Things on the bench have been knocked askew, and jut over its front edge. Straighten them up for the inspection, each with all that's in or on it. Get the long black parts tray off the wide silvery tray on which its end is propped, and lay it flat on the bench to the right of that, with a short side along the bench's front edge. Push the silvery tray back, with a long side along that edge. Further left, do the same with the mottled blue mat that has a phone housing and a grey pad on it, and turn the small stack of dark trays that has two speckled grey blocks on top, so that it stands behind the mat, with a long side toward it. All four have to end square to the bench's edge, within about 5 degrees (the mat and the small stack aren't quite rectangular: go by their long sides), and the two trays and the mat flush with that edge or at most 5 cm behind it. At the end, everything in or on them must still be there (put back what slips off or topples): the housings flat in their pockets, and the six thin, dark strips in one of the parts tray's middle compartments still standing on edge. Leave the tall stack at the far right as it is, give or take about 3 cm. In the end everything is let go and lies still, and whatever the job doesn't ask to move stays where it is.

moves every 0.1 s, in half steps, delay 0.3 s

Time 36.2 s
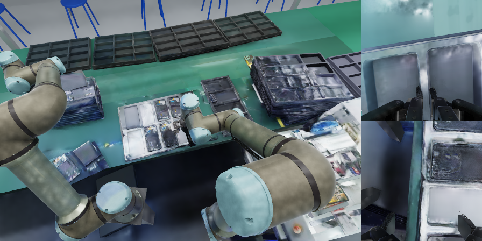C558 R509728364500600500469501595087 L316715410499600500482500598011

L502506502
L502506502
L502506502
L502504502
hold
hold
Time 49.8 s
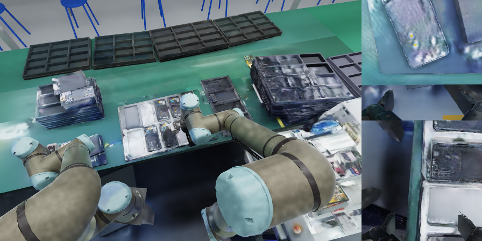C558 R509728364500600500469501595087 L363733318500600500597500525088

hold
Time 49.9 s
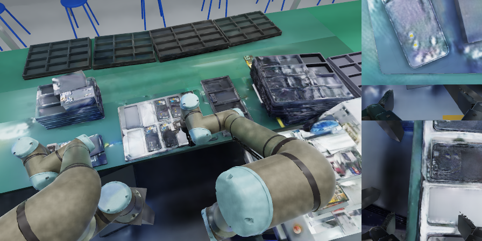C558 R509728364500600500469501595087 L363733318500600500597500525088

done
